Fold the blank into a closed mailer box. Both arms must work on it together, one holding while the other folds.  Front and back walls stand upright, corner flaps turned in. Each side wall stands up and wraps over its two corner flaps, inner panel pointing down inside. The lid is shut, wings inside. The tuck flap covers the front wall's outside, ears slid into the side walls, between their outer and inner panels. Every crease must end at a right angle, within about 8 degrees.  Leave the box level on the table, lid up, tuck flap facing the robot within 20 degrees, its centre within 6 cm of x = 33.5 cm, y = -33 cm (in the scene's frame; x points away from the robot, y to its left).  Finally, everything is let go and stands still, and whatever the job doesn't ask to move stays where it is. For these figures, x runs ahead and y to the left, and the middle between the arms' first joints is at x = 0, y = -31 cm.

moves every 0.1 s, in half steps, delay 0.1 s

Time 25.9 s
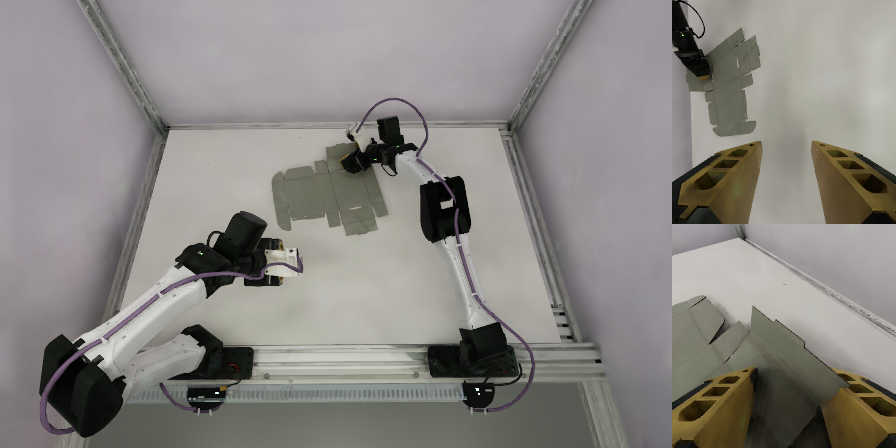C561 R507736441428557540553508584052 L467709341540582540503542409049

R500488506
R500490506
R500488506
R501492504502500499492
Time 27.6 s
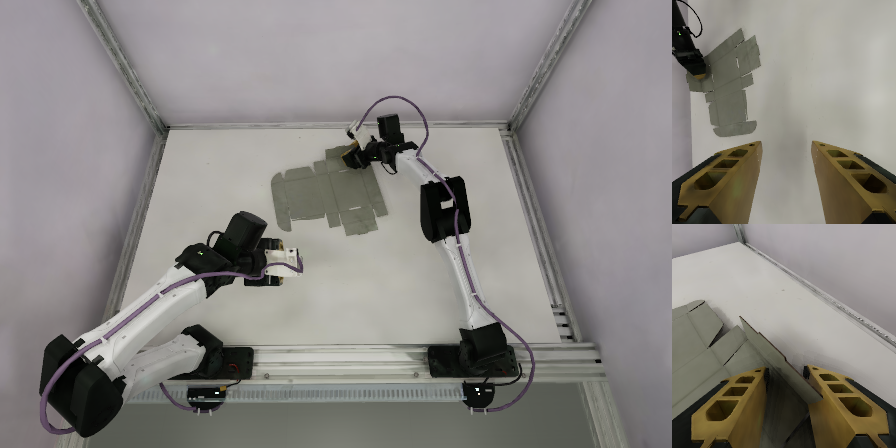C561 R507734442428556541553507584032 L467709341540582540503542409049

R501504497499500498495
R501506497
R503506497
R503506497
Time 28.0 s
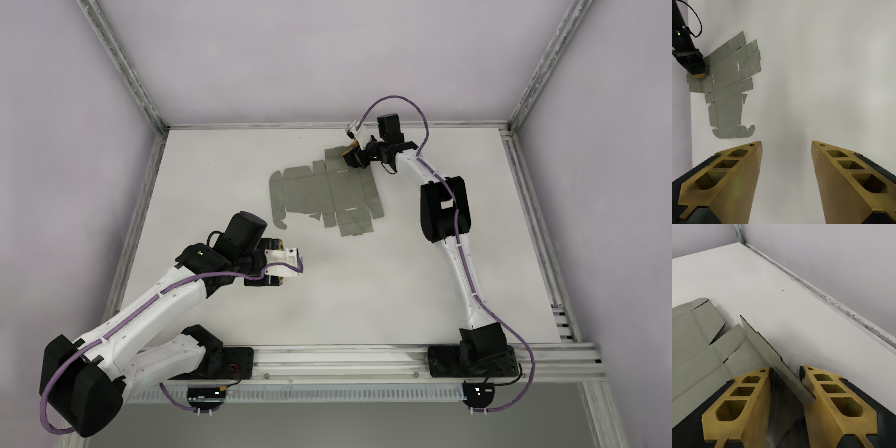C561 R507734442428556541553507584026 L467709341540582540503542409049

R501506497497500499491
R503506497497500499491
R503506497497500499495
R501506497
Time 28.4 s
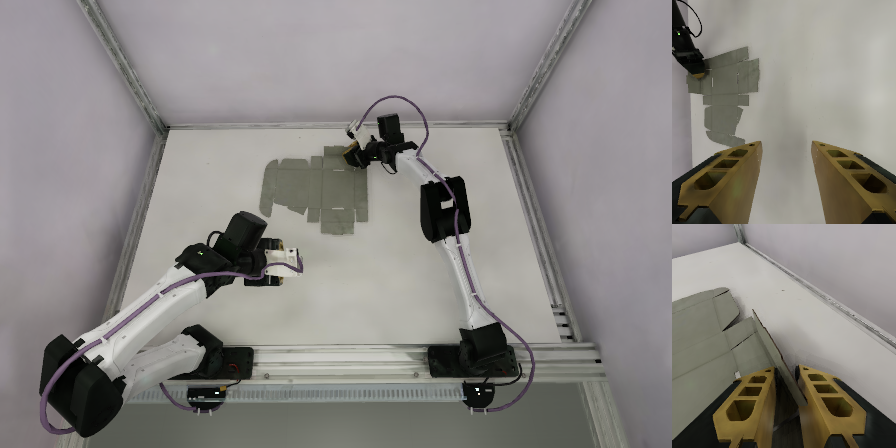C561 R507734442428556541553507584018 L467709341540582540503542409049

R503506497
R503506497
R500500500500500500500
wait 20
R502504499
R504506499499500498500
R503506497499500498492
R503506497499500498492
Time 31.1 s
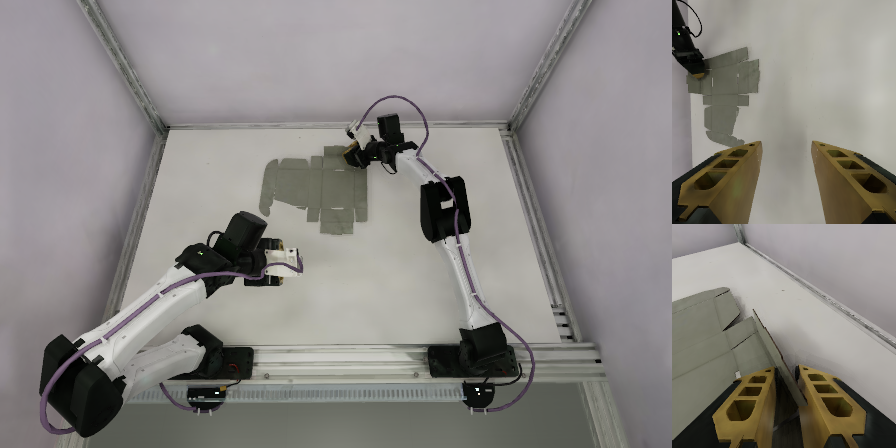C561 R507734442428556541553507584016 L467709341540582540503542409049

R503506497
R503506497
R503506497
R504506499
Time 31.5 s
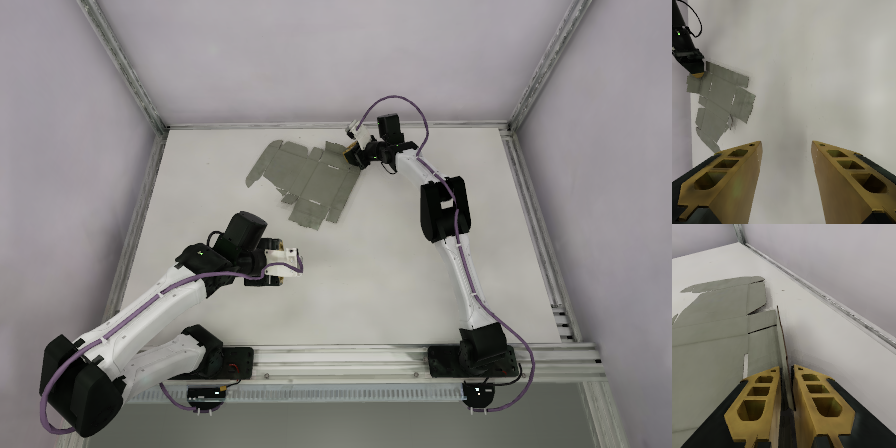C561 R507734442428556541553507584009 L467709341540582540503542409049

R500500500
hold
hold
hold
hold
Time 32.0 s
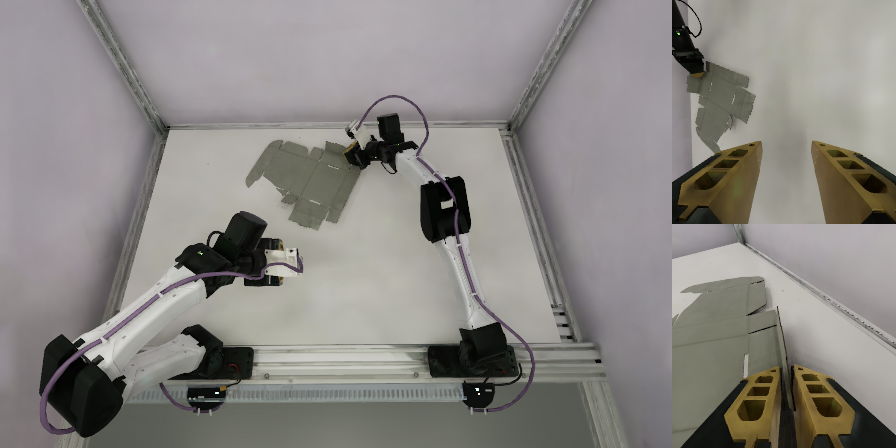C561 R507733442428556541553507584009 L467709341540582540503542409049

hold
hold
R500504500
R499504498
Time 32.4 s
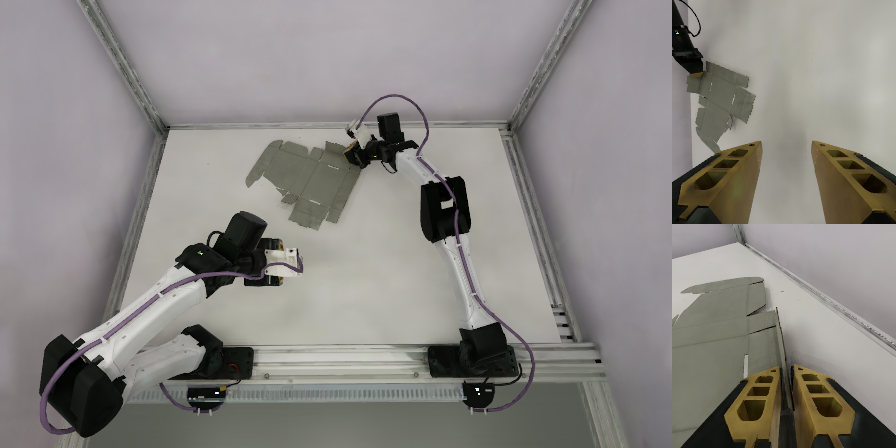C561 R507733443428556541554507584009 L467709341540582540503542409049

R500504500
R499506498
R499506498
R499506498
R499506498
R499506498
R499506498
R499506498
R499506498
R499506498
R500506500
R499506498
R499506498
R500506500
R499506498
R500506500
R500506500
R499506498
R500506500
R499506498
R500506500
R500506500
R500506500
R500506500
R500506500
R500506500
R500504500
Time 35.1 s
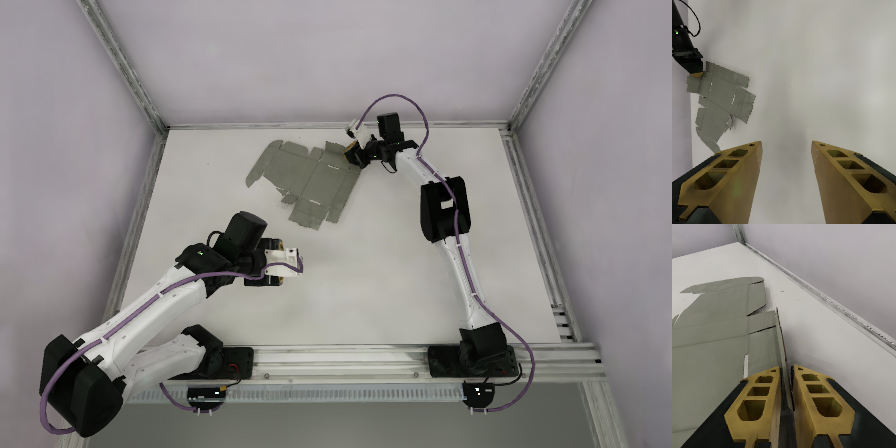C561 R507733443428557541553507584009 L467709341540582540503542410049

hold
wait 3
R501502497
R503508497
R503508497501500502492
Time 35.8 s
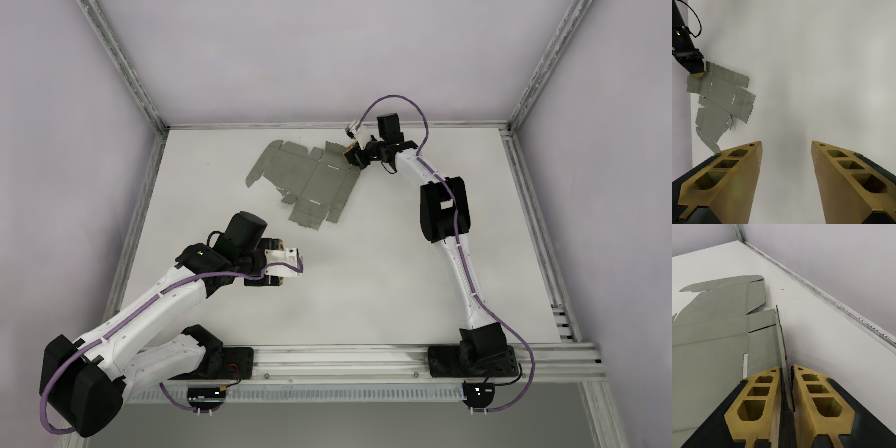C561 R507734442428557541553507584009 L467709341540582540503542410049

R503508497501500502492
R503506497
hold
hold
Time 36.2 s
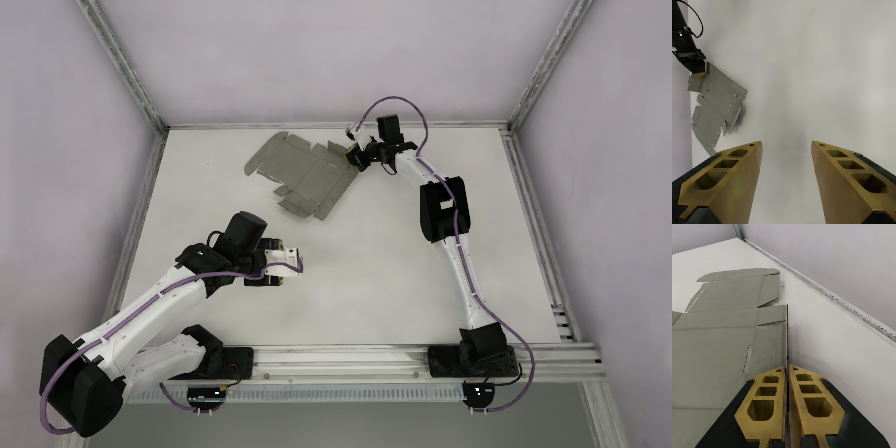C561 R507735442429557540554508584001 L467709341540582540503542410049

hold
hold
R500494500
R500490500
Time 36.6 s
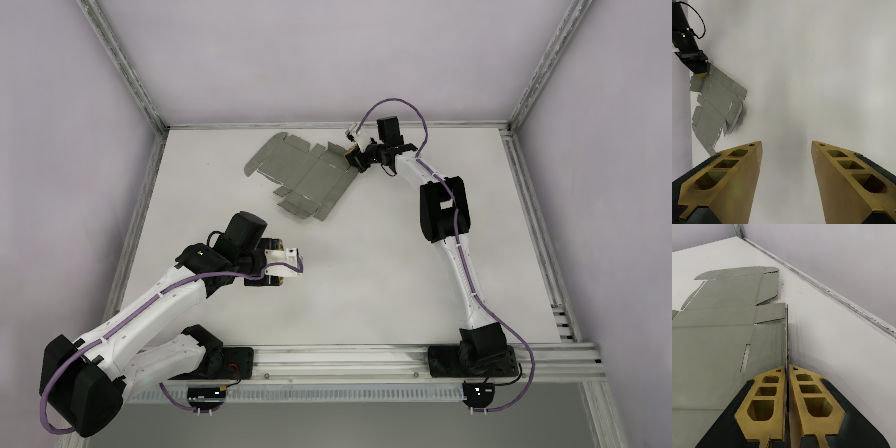C561 R507736442429557541553507584001 L467709341540582540503542410049

R500488500
R500488500
R500488500
R500488500
R500488500
R500488500
R500488500
R500488500
R500488500
R500488500
R500490500
R500488500
R500490500
R500490500
R500490500
R504462499510504504500
R507434495517508506500
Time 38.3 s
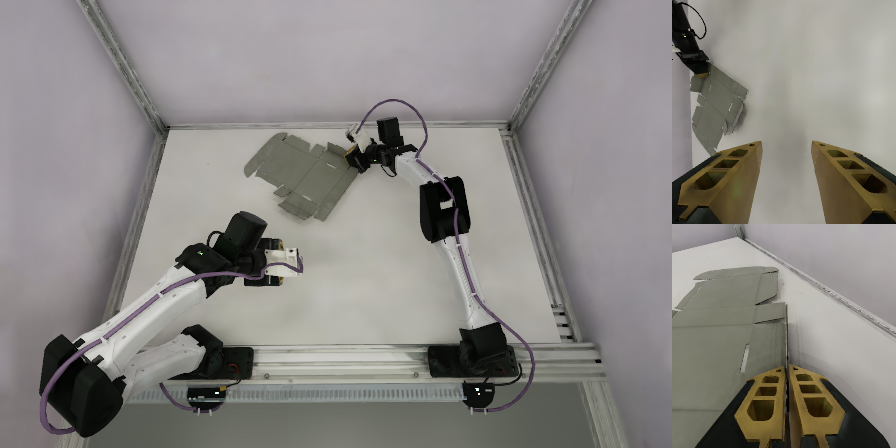C561 R507737442428556541553507584001 L467709341540582540503542410049

R512440487516510507500
R512448493515512505500
R512458497515516505500
R513468499512518504500
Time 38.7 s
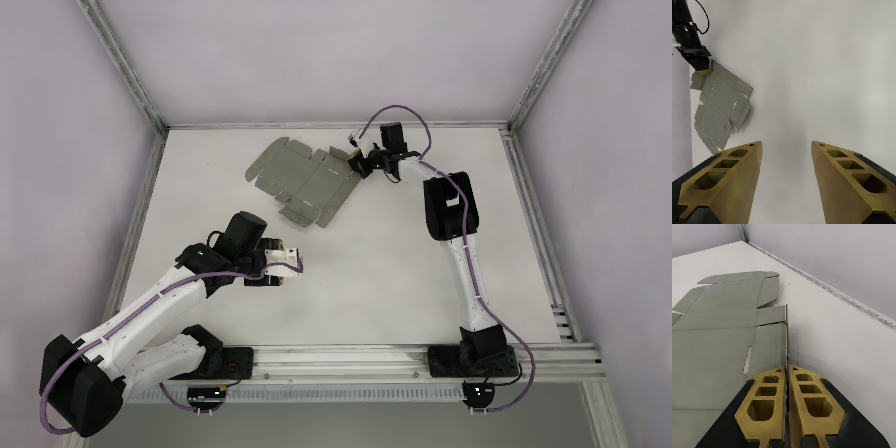C561 R509735436428555542555507583001 L467709341540582540503542410049

R514472497512518502500
R512470497512518502500
R511470496511518500500
R510474494509518501500
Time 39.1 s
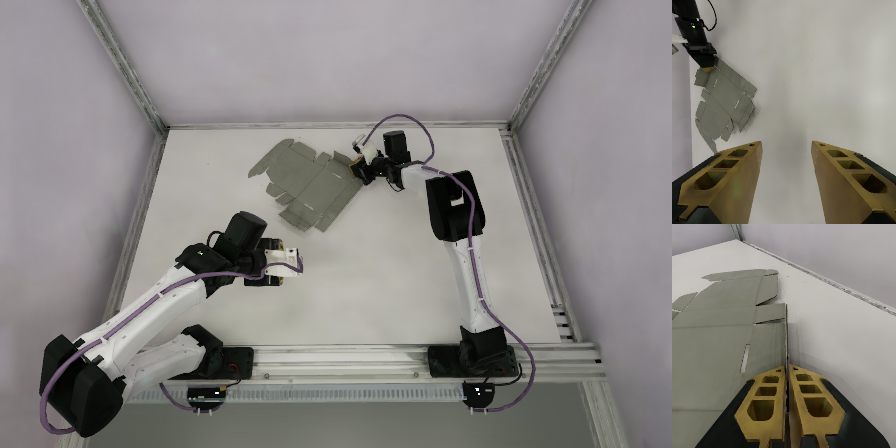C561 R511737431431555546559508580001 L467709341540582540503542410049

R511476485509520501500
R515478477507522501500
R517480472506524500500
R519480471506524500500
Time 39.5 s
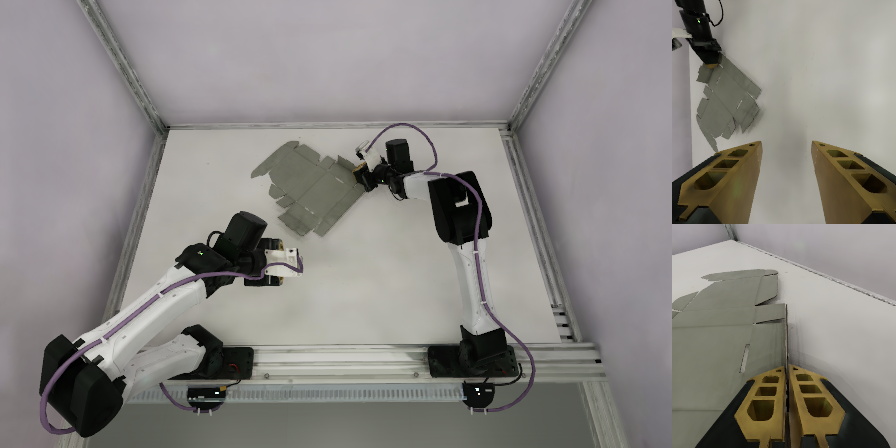C561 R514737425434555551565507576001 L467709341540582540503542410049

R519482473506526500500
R521484472504526500500
R521484472504526500500
R520484470504526500500
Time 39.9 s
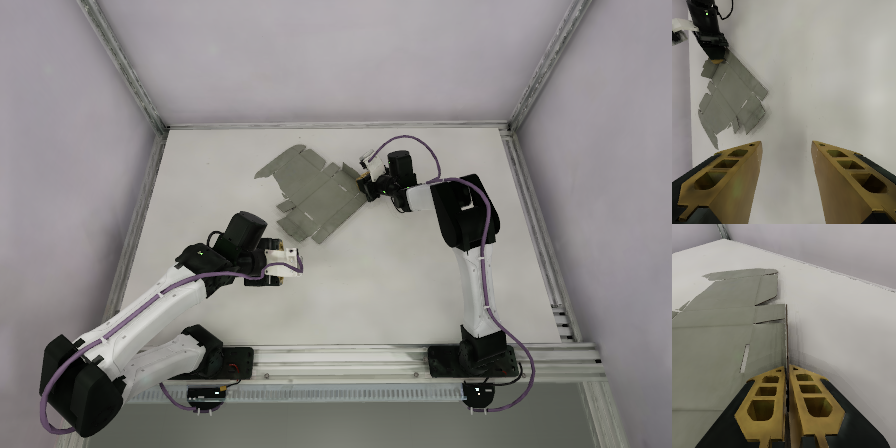C561 R516737417439556556571507570001 L467709341540582540503542410049

R520486470504528500500
R520486470504528500500
R522488470506528500500
R524488469504528500500
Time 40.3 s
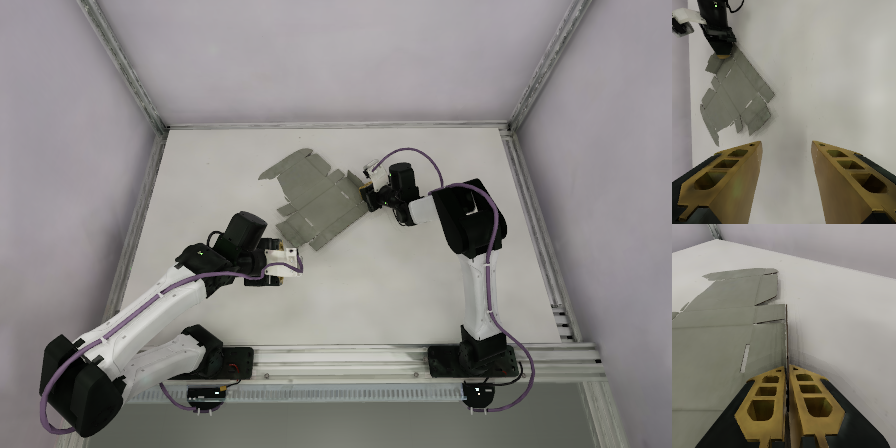C561 R519737409444556561577508564001 L467709341540582540503542410049

R527488459504530500500
R528490452504534500500
R530490445504536500500
R532490444504538500500
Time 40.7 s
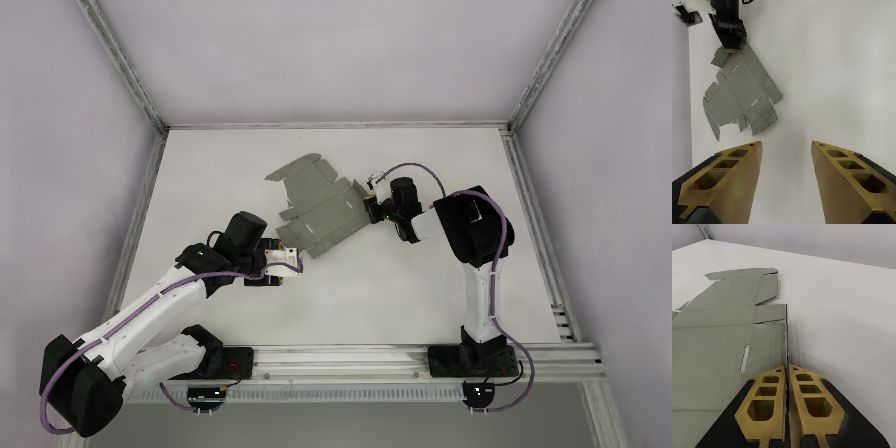C561 R521737399450556566583508555001 L467709341540582540503542410049

R532490444504540500500 L525504503512498497500
R534492445504540499500 L552510505526494494500
R534492450504540499500 L563530496525494497500
R534492454504538500500 L557540497519490499500
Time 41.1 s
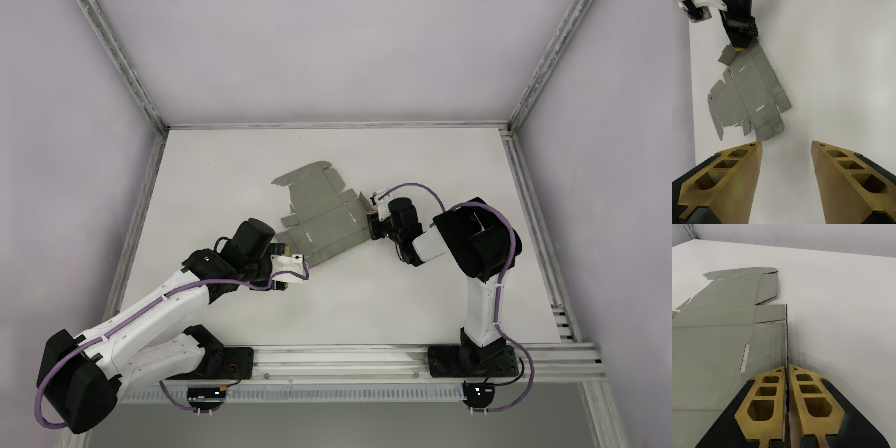C561 R524737386460557572589507544001 L471712339541581542500546411049

R532490466504534500500 L542534507514484499500
R532490461504536500500 L545534504514484499500
R533492453504538500500 L552532495517486495500
R538502440500538496500 L556530490519488494500
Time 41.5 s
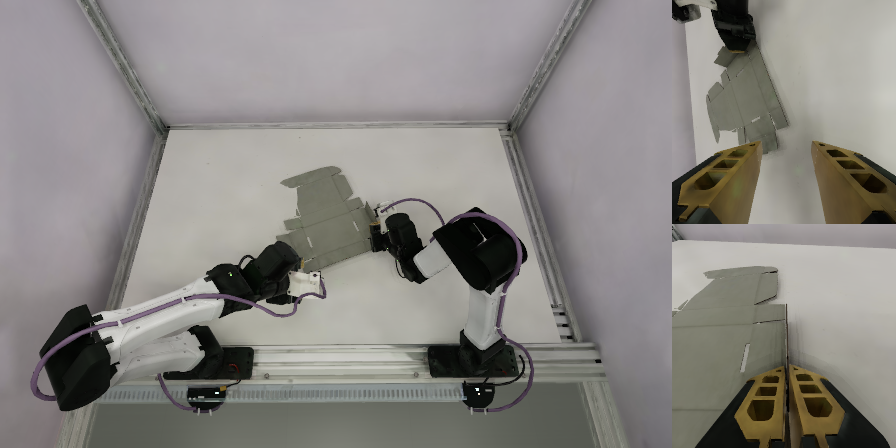C561 R526736377468557576594507534001 L479719335540580546498551414049

R544514437496538491500 L553530492520486492500
R545518450493536488500 L542518503518484491500
R547514449496538489500 L522502506513486490500
R545514445497538488500 L506488510507490491500
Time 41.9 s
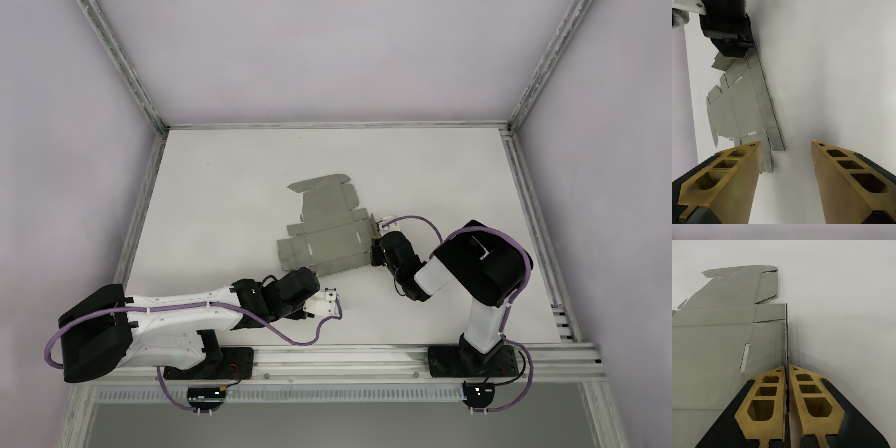C561 R527736367477558578597507524001 L486725331539577550497556417049

R545512452497534488500 L499488509504492494500
R544510459498532490500 L499490507502494495500
R544510465498532490500 L498494505503494497500
R542508466500530489500 L498494505503494497500
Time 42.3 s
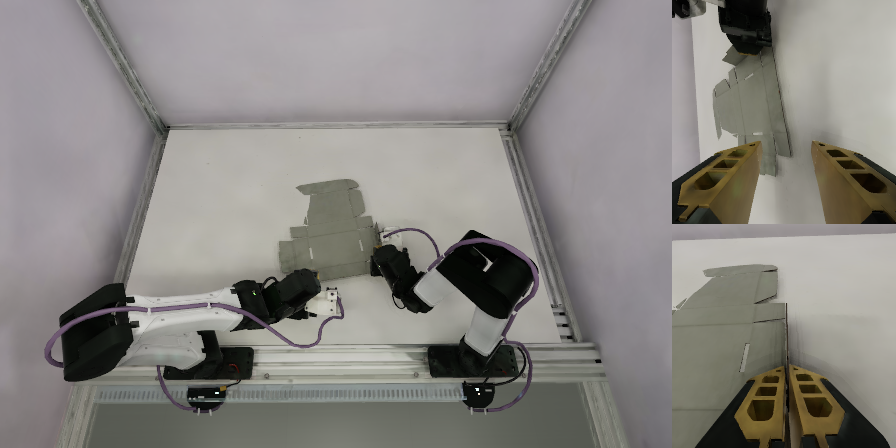C561 R528736360484558580599507515001 L487725331540575552499557418049

R540508471500526489500 L498496505503496497500
R540508476502524488500 L498496505503494497500
R538506483502522488500 L498496505503494497500
R531502492503518490500 L499494507503494497500
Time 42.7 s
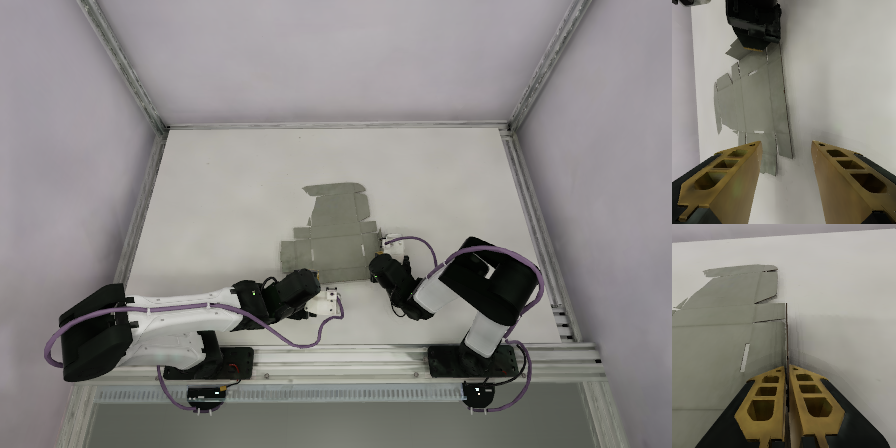C561 R529736356489558581599507508001 L487725331540575552500557418049

R525498499503516492500 L499496507503494497500
R520494503505514496500 L499494507503496497500
R519494505507512495500 L499494507503496497500
R519494505506512493500 L499494507
